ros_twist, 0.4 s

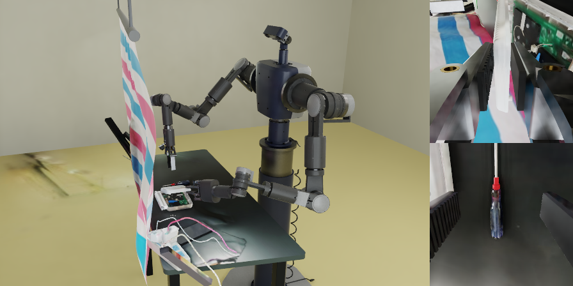R 525 -100 85, 1 25 -97, -1 -97 -25, 65. L 513 163 89, 31 -89 -33, 2 35 -94, 14. Camera 943 1678 878, -32 -88 -34, -94 34 0

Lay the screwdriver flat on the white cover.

right_twist: {linear: {x: -0.041, y: 0.013, z: -0.030}, angular: {x: -0.14, y: 0.00, z: 0.01}}
right_gripper: {position: 0.054}
left_twist: {linear: {x: 0.001, y: -0.005, z: 0.004}, angular: {x: -0.04, y: 0.02, z: -0.01}}
left_gripper: {position: 0.029}
